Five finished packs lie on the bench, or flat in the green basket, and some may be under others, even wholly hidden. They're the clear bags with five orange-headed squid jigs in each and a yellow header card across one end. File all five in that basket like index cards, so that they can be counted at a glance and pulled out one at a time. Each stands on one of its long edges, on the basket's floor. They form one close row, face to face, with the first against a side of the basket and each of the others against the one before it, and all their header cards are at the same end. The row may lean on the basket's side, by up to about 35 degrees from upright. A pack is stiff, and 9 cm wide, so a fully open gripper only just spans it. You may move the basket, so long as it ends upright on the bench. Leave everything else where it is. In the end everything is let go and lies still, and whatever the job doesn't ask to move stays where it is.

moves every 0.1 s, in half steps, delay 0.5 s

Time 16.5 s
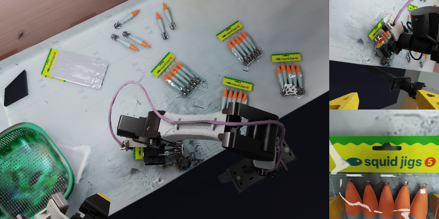C575 R491765294495600500494499600089 L465707248532571563542430558059

R494446474471518496490 L512496529515488490500
R487450470466520495490 L510496528514488491500
R484458462461522493490 L511494526514488491500
R490470467466518491490 L509496521511492492500
R480460466466520495490 L509500521510492494500
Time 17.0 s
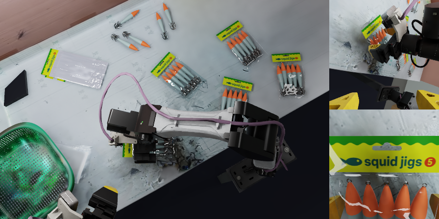C575 R484753293491599495499505600089 L469710253529564572530423556059

R477454463462522495490 L508498523510492494500
R481466467467518494490 L507498517507492495500
R474460468463520496490 L507498517506494497500
R472456464460522494490 L507498517506494497500
R478466470466518495490 L504500514505494498500
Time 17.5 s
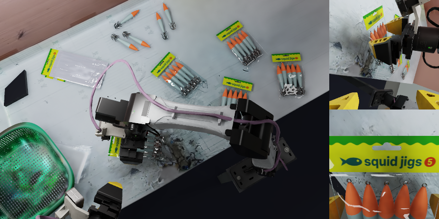C575 R476741290485597479510522597089 L472712256528558576524419553059

R471460466463520496490 L503500511505496498500
R468454462459522496490 L501498510505496498500
R471464469466518495490 L501498510
R485480476475512496490 L506498519
R503496481483506493490 L510498528
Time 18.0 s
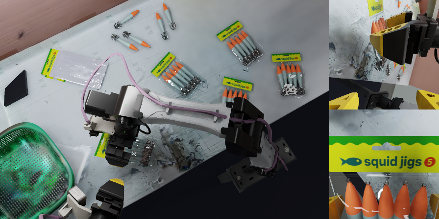C575 R469733286481592466519538591089 L473713258528556578521417552059

R508504486487504491490 L514506537
R506504489489502494490 L514512542
R505504491491500495490 L514514542
R504502493493500496490 L514512537
R503502495 L514506533505504498500
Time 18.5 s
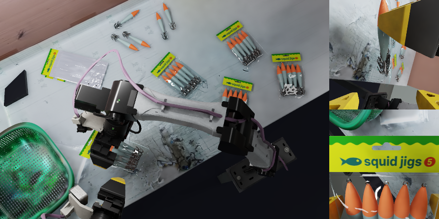C575 R463726283475586455526550582089 L474713259528555579520416551059

L513504527505504498500
L509504521505504498500
L508506518505504498500
L506510519
L506510519
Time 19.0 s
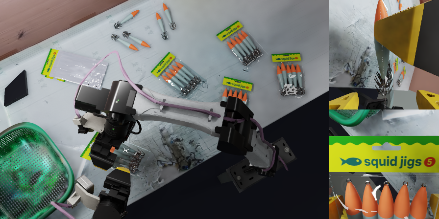C575 R464727281478585451529553579089 L476718266525556579520418553059

L506508519
L506502514
L504498509
L502496508
L502498505
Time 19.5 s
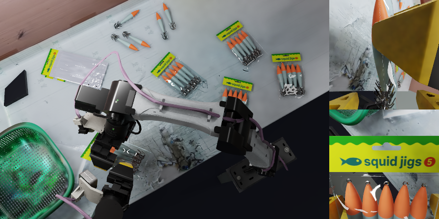C575 R464726281478584451529554579089 L477720269526556579520417552059

L502500505
L502500505
L500500504
hold
hold
